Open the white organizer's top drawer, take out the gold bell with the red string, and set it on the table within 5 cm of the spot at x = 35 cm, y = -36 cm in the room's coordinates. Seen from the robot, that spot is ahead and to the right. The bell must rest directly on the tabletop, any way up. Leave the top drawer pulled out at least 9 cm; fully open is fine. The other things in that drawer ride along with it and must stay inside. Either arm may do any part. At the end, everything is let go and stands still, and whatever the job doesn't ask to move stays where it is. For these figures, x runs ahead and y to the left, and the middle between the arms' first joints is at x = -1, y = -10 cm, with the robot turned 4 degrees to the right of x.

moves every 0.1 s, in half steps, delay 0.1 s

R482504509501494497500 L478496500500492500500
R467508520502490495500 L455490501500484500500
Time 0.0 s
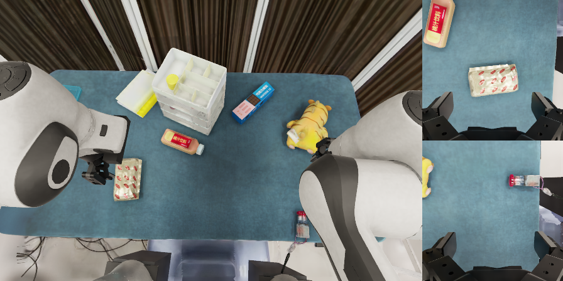C569 R565643279501600497491497400085e555555163 L438639291500600502494502400085e430556171

R442514532505482491494 L433486499500478500500
R422520542506476489494 L419484496500472500500
R419526546504476490494 L419484492499474503500
R416532547504476488495 L419482488497472503500
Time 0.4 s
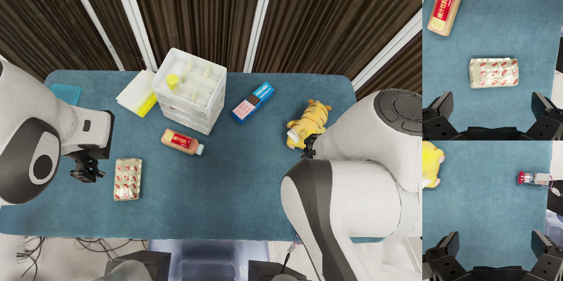C569 R558643283505600502500502400079e555555164 L430638292501600503503503400085e432556171

R415532550502476488495 L421482480497472503500
R414530554504476488495 L419480477497472503500
R436522543503482490500 L439484477496478502500
R436522545502482488495 L442484474496480502500
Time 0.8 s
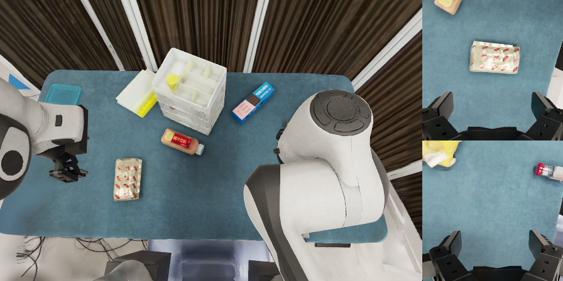C569 R546646289510599506514505401074e555552170 L419636292501600504516504401085e434556171

R435522548504482488495 L441484472494478502500
R425524554505478485495 L434482471495476504500
R438522545502484488500 L447484472497482503500
R432524545502482488495 L452486472497482503500
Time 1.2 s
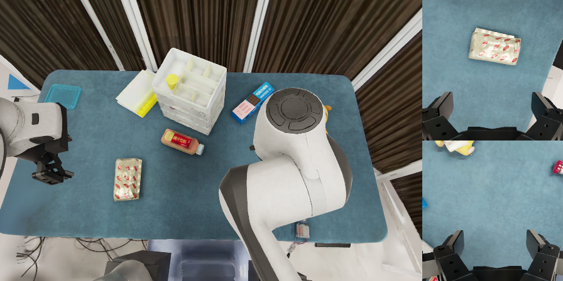C569 R537648295514598511524507403069e554550176 L411634290501600503526503403085e435556171

R430524550504480488495 L456488471496484502500
R421526556505478487500 L455488469496482502500
R436524543503484490500 L463488472496486502500
R432526545503482490495 L476492478497490503500
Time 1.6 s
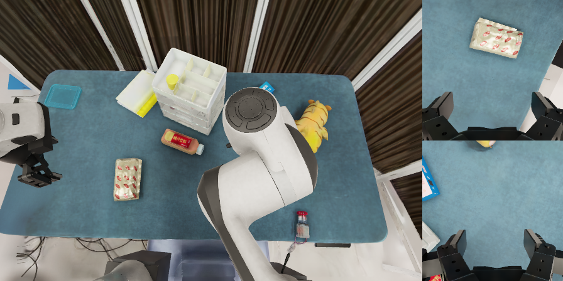C569 R527650301518597515535508407063e552549184 L405633288501600504533503406085e437557170

R429526548504480490495 L488494481495494504500
R419526555505478487500 L495496483495498504500
R431524543503484490500 L495496483495498504500
R427526545503482490495 L496496484
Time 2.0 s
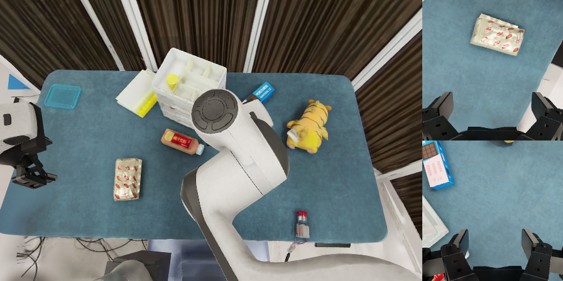C569 R518652306521596520546509411059e550548192 L403632287500600503536503407085e437557170

R425526550504480490495 L499496487
R417528556506478489500 L501496491
R432526545503484492500 L502498495
R426528545503482492495
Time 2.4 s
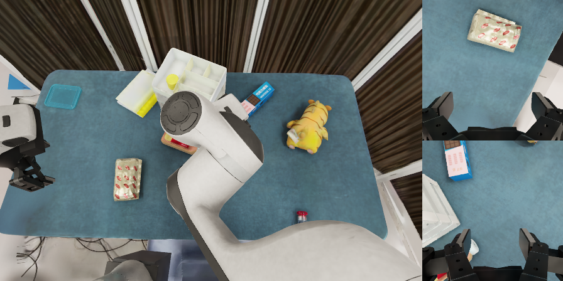C569 R508654312524594526556508417054e548548201 L402632286499600502536502407085e437557169

R423528551505480491495
R414528554506478489500 L503502501
R429526542503484492500 L503502501
R425528544501484493500
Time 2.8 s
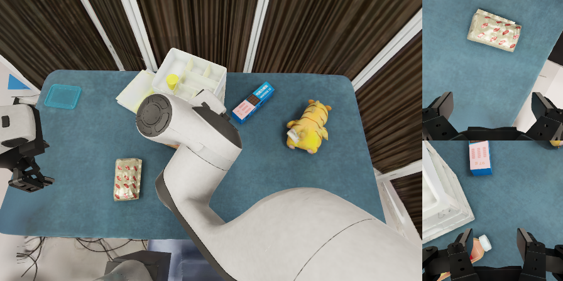C569 R498656318525591532565508424049e546549211 L402632285499600502536502407085e437557169

R425528548503484492500
R419528555504484490500
R433526542503488490500
R432532545503488490492
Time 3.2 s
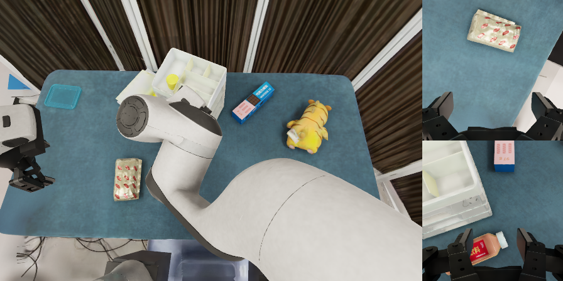C569 R488659324525590536572508431049e544552221 L403632285499600502536502407085e437557169

R430534550504484490492
R426536556505482487492
R439534546503486490500
R445538546504486490494
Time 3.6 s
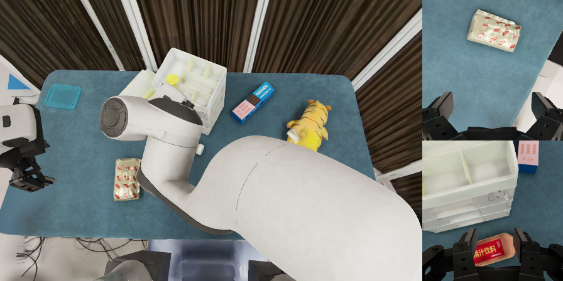C569 R478662330525588541579506439041e541556230 L403632285499600502536502407085e437557169

R456540546504484490495
R464538545506484489495
R468536539506486489500
R472532533504486490500
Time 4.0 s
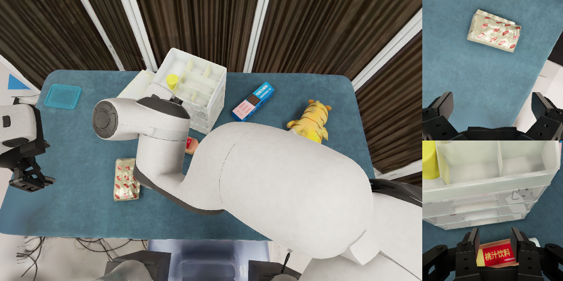C569 R472666335525586545584504446035e538560237 L403632285499600502536502407085e437557169

R478524526503490492500
R486520523503492492500
R492518523503490492500
R496520521503490492500
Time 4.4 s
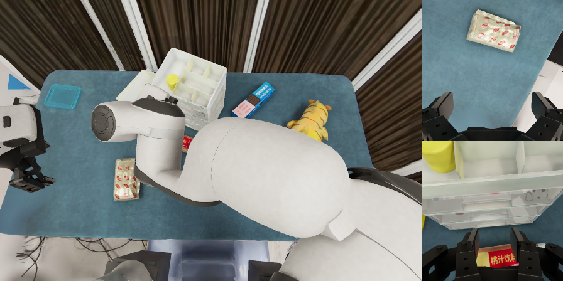C569 R469669338525584548587502450035e536563241 L403632285499600502536502407085e437557169

R496524521503488492500
R493526520503486492500
R492524518504488494500
R491520515502490495500
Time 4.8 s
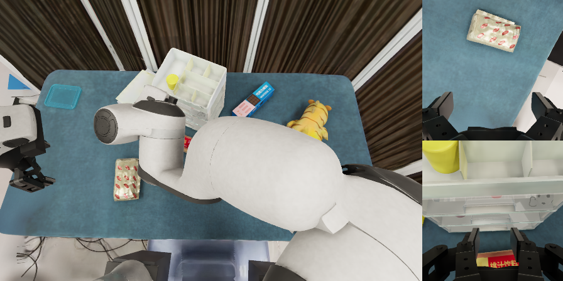C569 R470671340525583550589501454035e536564242 L403632285499600502536502407085e437557169

R492514512501494497500
R491510510
R492508512
R494508511
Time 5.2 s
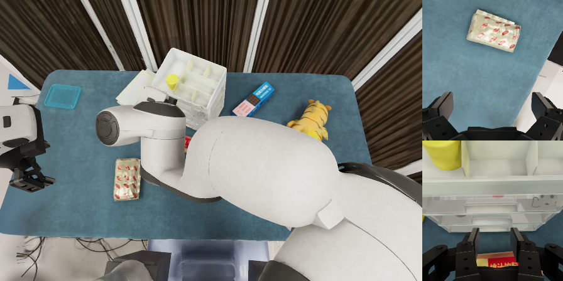C569 R469672340525582551590500456035e536565243 L403632285499600502536502407085e437557169

R493508509
R496508506
R497506503
hold
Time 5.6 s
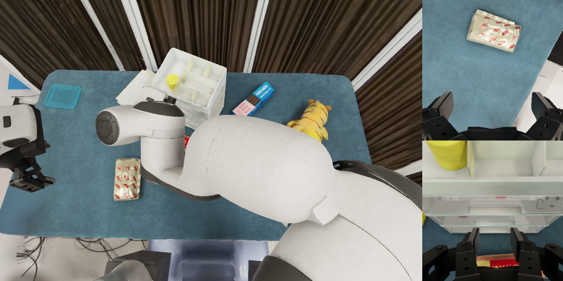C569 R469673341525582552590500457035e535565244 L403632285499600502536502407085e437557169

hold
hold
R502496499
hold
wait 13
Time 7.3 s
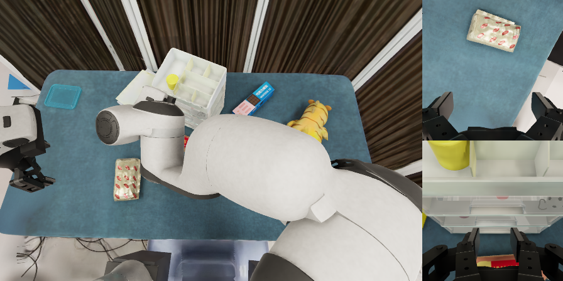C569 R468673342525582552590500457035e535566244 L403632285499600502536502407085e437557169

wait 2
R501502497
R507512506
R512520514
R512522514
R512526519
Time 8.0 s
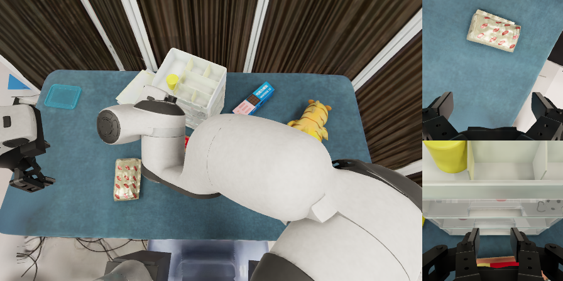C569 R470673343525582552590500457035e535566244 L403632285499600502536502407085e437557169

R506528519498500501500
R503530518
R499526520
R498524520
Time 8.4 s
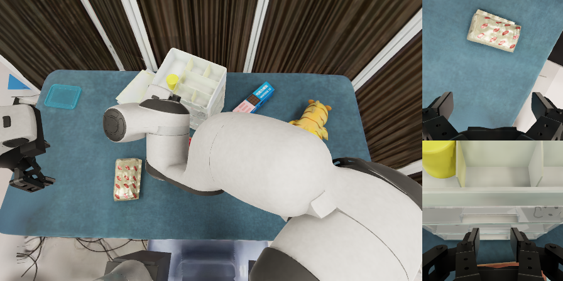C569 R472675344526581552590499456035e535566245 L403632285499600502536502407085e437557169

R496520523
R495518526
R496516528
R495516530
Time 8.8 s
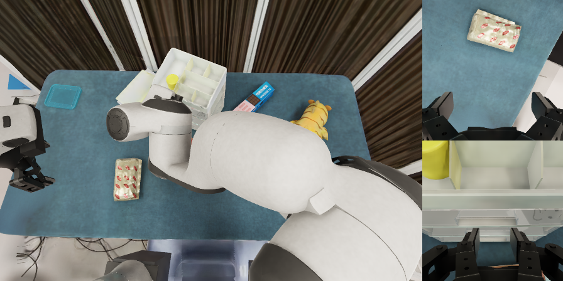C569 R473676345526581552590499456035e535567246 L403632285499600502536502407085e437557169

R492514527
R490514523
R489514520
R488514518
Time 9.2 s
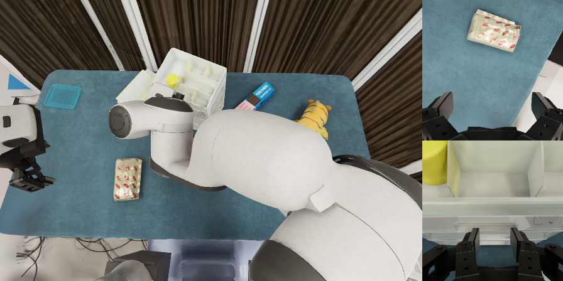C569 R474676346526581552590499456035e535567246 L403632285499600502536502407085e437557169

R488514518
R488514518
R490514517
R492512512
R494508507
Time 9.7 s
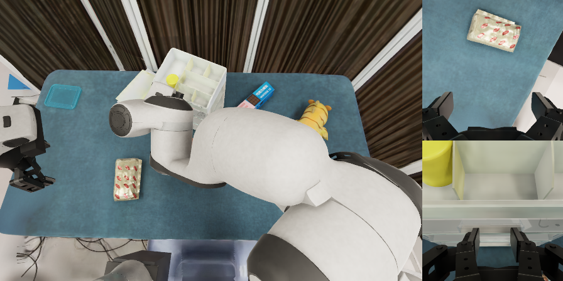C569 R473678348526582552590499457035e535568248 L403632285499600502536502407085e437557169

R496500502
R497496497
R500494496
R502496495
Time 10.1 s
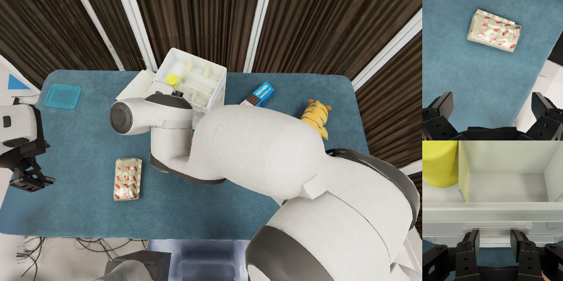C569 R472679349525582551590500457035e535570249 L403632285499600502536502407085e437557169

R505496496
R505496496
R507496495
R505496496
R505496496
R505496496
R505496496
R505496496
R505496496
R504498494
R504500494
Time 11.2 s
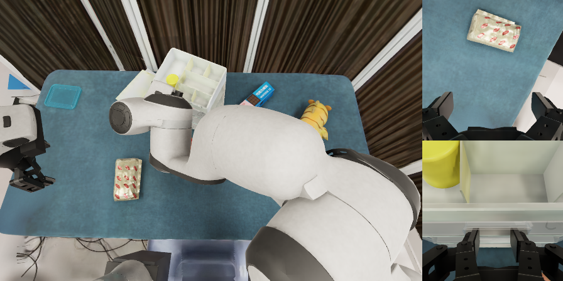C569 R472678349525582552590500457035e535570249 L403632285499600502536502407085e437557169

R502502495
R502502495
hold
hold
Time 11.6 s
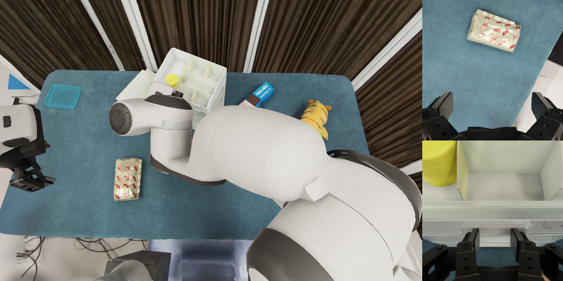C569 R473678349525582551590499457035e535569249 L403632285499600502536502407085e437557169

hold
hold
hold
R499500503500502500518
R498500501500502500518
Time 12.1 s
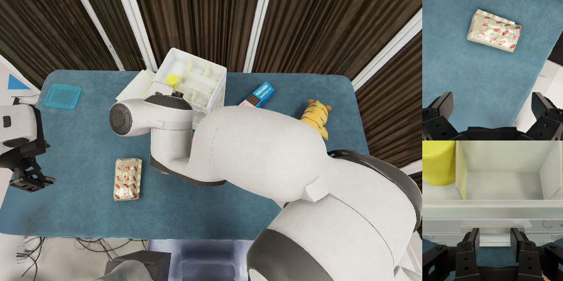C569 R473678349525582551590499457036e535569249 L403632285499600502536502407085e437557169

R498500501500502500517
R498500501500502500506
hold
hold
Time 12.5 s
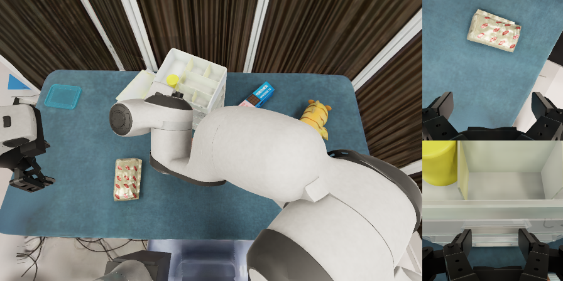C569 R473678348526582551590499457053e535569249 L403632285499600502536502407085e437557169

hold
R497498503
R497498503
R497498503
R497498503
R496498502
R496498500
R492498497
R491496493
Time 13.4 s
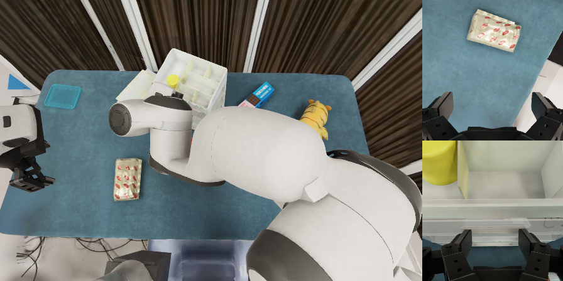C569 R473678348526582551590499456053e535569248 L403632285499600502536502407085e437557169

R488496487
R487496484
R485496478
R485496474
